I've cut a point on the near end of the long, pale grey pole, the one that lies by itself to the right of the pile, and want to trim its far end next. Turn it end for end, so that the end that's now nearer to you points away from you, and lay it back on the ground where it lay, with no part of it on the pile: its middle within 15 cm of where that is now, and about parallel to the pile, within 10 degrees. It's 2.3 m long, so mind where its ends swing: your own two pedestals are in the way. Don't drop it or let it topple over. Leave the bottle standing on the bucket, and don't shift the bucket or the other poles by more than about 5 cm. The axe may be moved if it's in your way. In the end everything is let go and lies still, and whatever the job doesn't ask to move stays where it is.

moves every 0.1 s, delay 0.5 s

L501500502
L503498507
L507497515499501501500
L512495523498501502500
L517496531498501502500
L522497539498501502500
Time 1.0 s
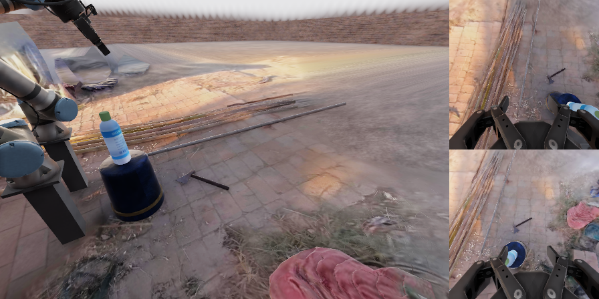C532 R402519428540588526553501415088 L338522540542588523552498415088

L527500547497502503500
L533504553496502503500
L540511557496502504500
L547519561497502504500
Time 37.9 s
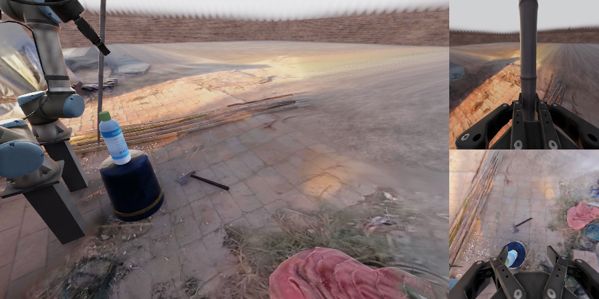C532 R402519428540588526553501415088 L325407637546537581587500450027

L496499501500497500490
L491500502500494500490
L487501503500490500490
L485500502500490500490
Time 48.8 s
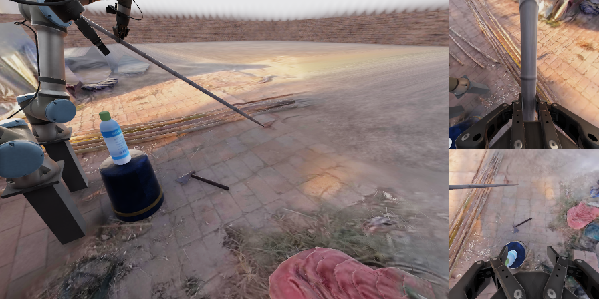C532 R402519428540588526553501415088 L321516619455589511523500597027

L510515497500498498490
L509514497500498499490
L509515497499498498490
L509513497
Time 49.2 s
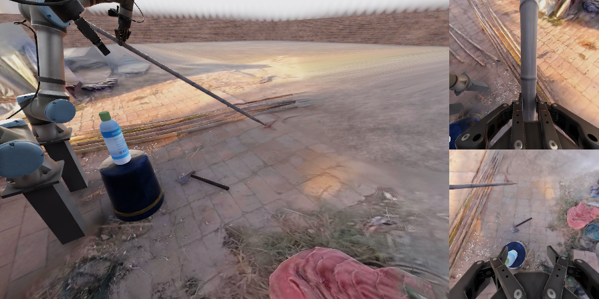C532 R402519428540588526553501415088 L323520618456589509521500598027

L509515497499498498490
L506511497
L507510498
L508511498500499499490
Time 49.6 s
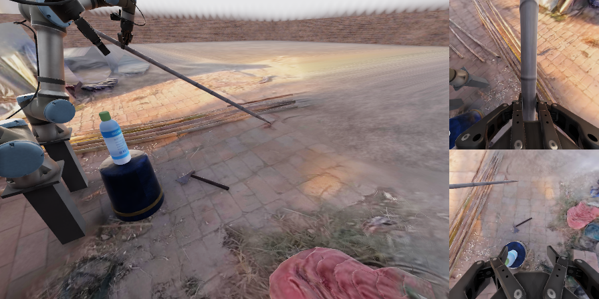C532 R402519428540588526553501415088 L327525617459591508519500598027

L510514497
L509515497499498498490
L509514496
L510514497499498498490
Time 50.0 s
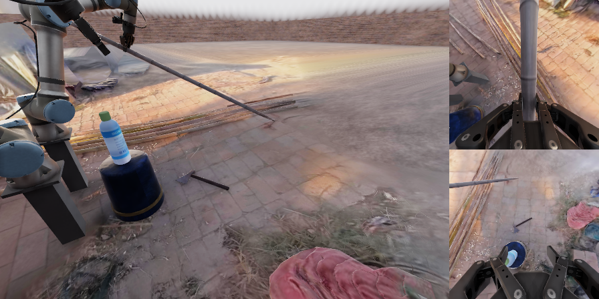C532 R402519428540588526553501415088 L329529616461592507517500599027

L510515497
L510515498500498499490
L506511498
L507511498500498499490
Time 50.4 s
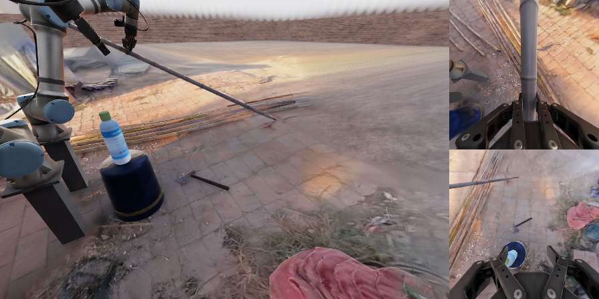C532 R402519428540588526553501415088 L333533615462592506515500599027

L508512497
L510515497499498498490
L509515497
L510515497499498498490
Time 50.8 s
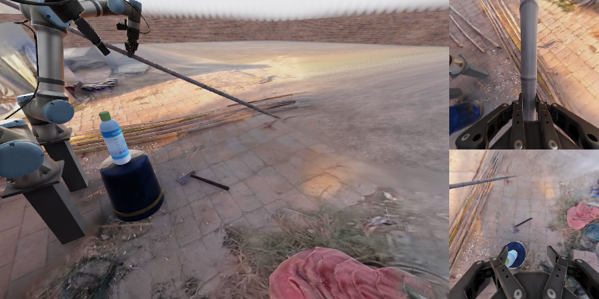C532 R402519428540588526553501415088 L336538614464593505513500599027

L510515497
L510515497500498498490
L509515497
L506511498
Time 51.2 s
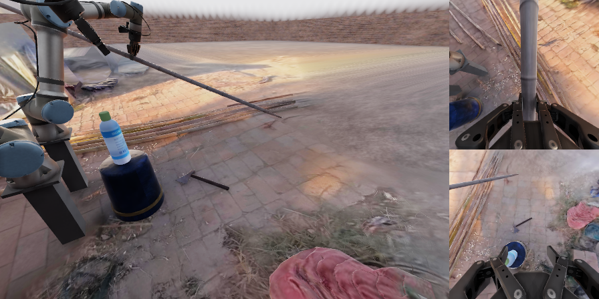C532 R402519428540588526553501415088 L339542613466594504511500599027

L507509498499499499490
L508512498
L510515497499498499490
L510515497500499499490
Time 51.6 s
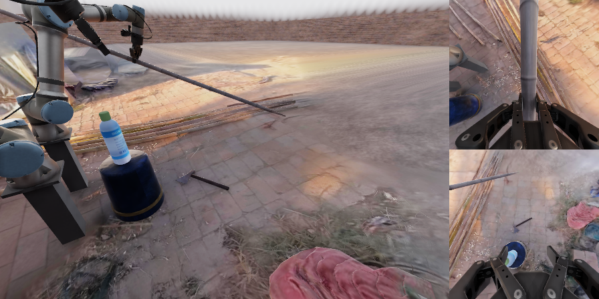C532 R402519428540588526553501415088 L342547612468595503509500600027

L510514497
L510515497500499499490
L510514497499498499490
L510515497
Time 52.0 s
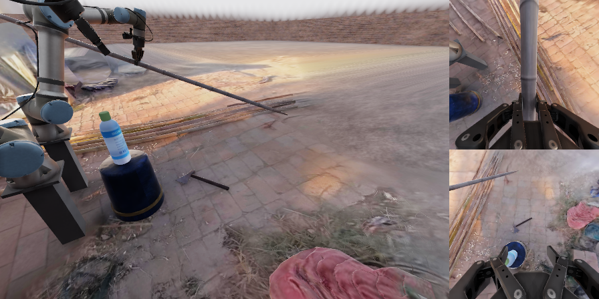C532 R402519428540588526553501415088 L345550612469595502508500600027

L507511498499499499490
L507510498
L508512498500499499490
L510514497500498499490
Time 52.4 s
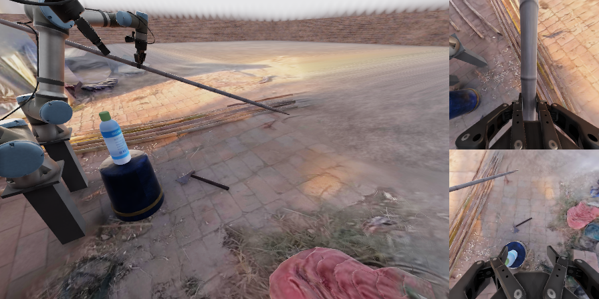C532 R402519428540588526553501415088 L349555611471596502506500600027

L510515497500498498490
L510515497
L510515497499499499490
L510515497499499499490
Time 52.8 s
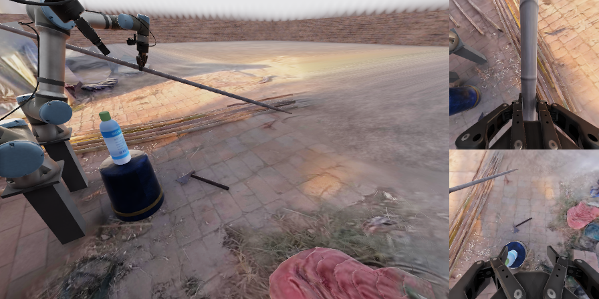C532 R402519428540588526553501415088 L352559610472596501505500600027

L510515497499498498490
L507511497
L507511497
L507512498500499500490
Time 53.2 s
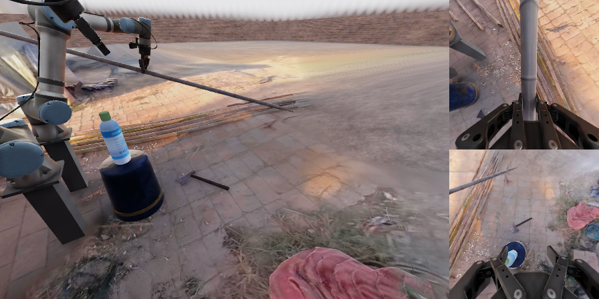C532 R402519428540588526553501415088 L355564609474597501503500600027

L510515497
L510515497500498499490
L511514497
L510514497500498498490
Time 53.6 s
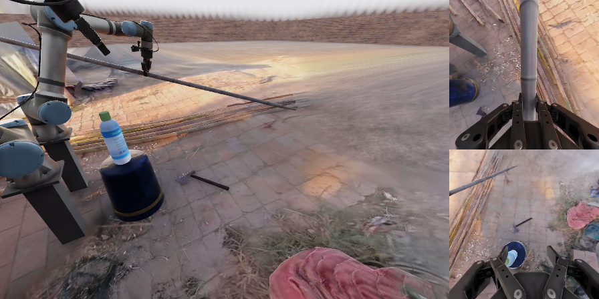C532 R402519428540588526553501415088 L359568608476597500501500600027

L510515497
L510515497
L507510498499500500490
L507511497499499499490
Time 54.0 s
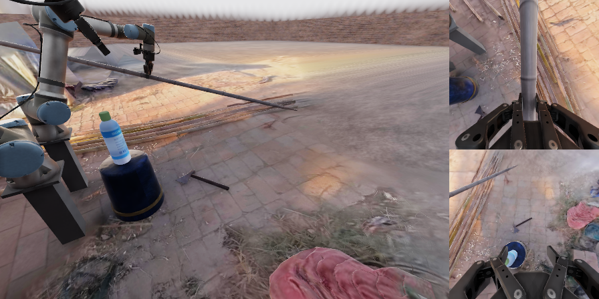C532 R402519428540588526553501415088 L362572608477597500500500600027

L508511497
L510514498500498499490
L510515497
L510515497500498499490
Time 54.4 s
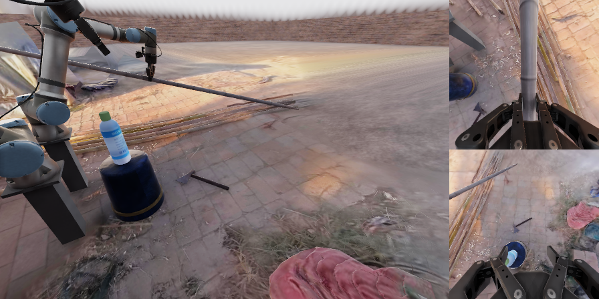C532 R402519428540588526553501415088 L365577607479598500498499600027

L510515497
L510515497500499498490
L510515497499499499490
L507511497
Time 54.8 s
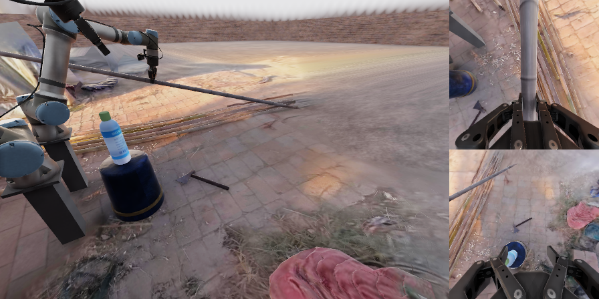C532 R402519428540588526553501415088 L369580606481598500497500600027

L507510498499499500490
L508510498500499499490
L511514498
L510515497500498499490
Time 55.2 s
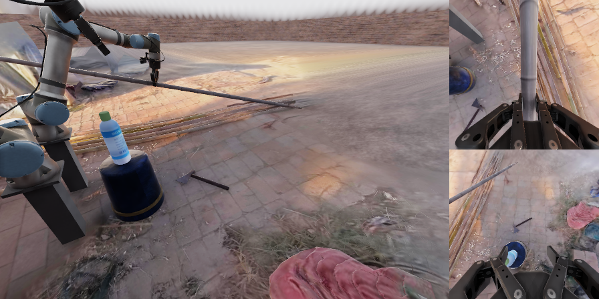C532 R402519428540588526553501415088 L372585606482598500496500600027

L510515497
L510515497500498499490
L511515497
L511514497500499499490
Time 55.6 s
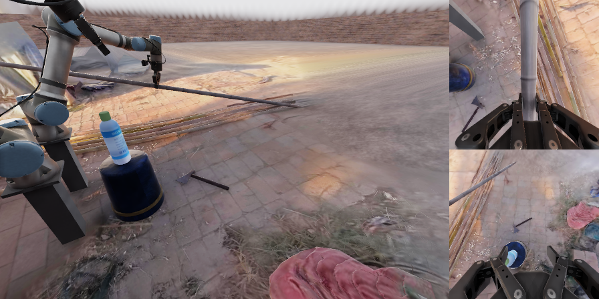C532 R402519428540588526553501415088 L375589605484599499494500600027

L507510497
L507509498500499499490
L507512498
L510515497500499499490
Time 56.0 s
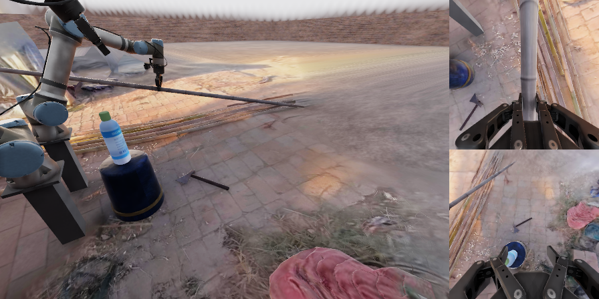C532 R402519428540588526553501415088 L379593604485599499492500600027

L510515497500499499490
L511514497
L510515497499498499490
L510515497
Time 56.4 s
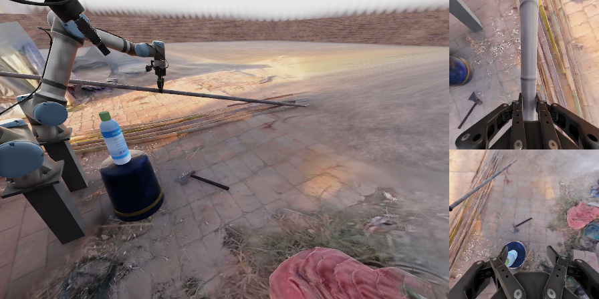C532 R402519428540588526553501415088 L382597604486599499491500600027

L511514498500498499490
L508510499
L508509498
L508511498500499499490
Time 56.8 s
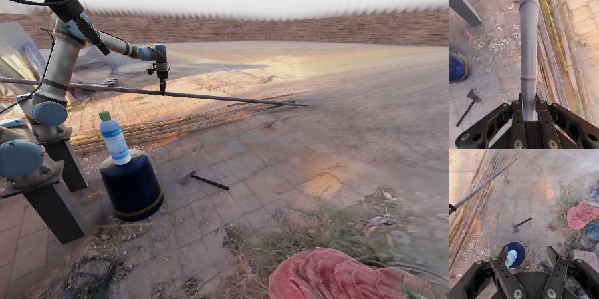C532 R402519428540588526553501415088 L386602603488599499490500599027

L511514498
L511514498
L510515497499499499490
L511513498
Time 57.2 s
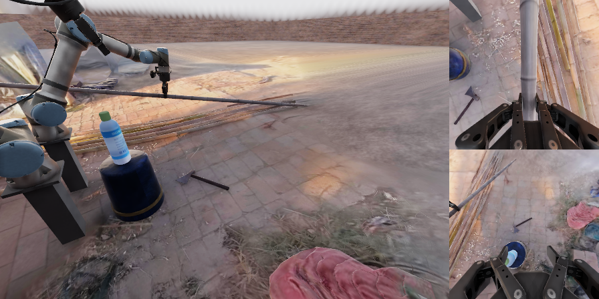C532 R402519428540588526553501415088 L389606603489599499488500599027

L510514498
L510514498500499499490
L507510498
L508509499
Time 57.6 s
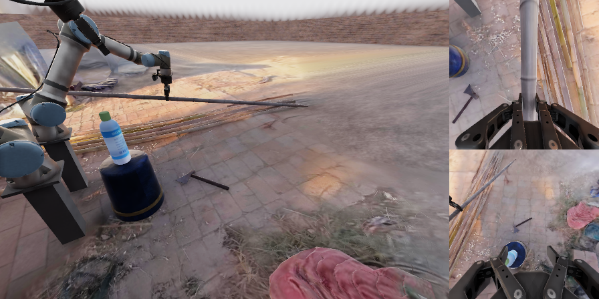C532 R402519428540588526553501415088 L392610602490600499487500599028

L508512497500499500490
L511515497
L511514498500498499490
L510514498
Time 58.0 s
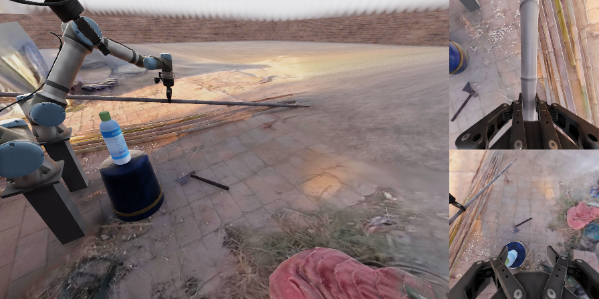C532 R402519428540588526553501415088 L396615601492600499486500599027

L511513498
L511513498500499499490
L511514498
L507510499
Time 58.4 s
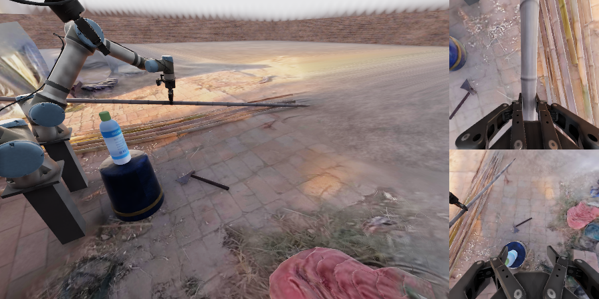C532 R402519428540588526553501415088 L399618601493600499485500599027

L507511498500499500490
L509511498
L511514498500498499490
L511514498
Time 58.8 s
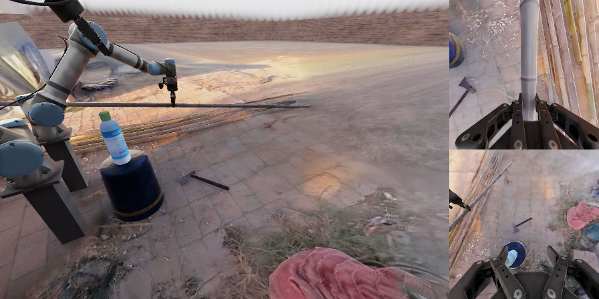C532 R402519428540588526553501415088 L403623600495600499483500599027

L511513498
L511513498501499499490
L511514498
L510514498
